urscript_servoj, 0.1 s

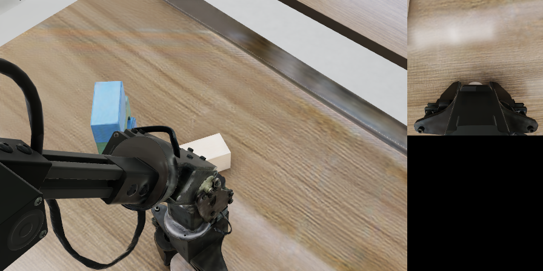R joints 6 6 41 1 41 10, 246 27 16, 1 0 -100, -11 -99 0, 39. Camera 42 -189 596, 45 43 -78, 69 -72 0
servoj([0.1025, 0.0995, 0.7200, 0.0158, 0.7145, 0.1780])
rq_move(64)

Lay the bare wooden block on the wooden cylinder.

rq_move(61)
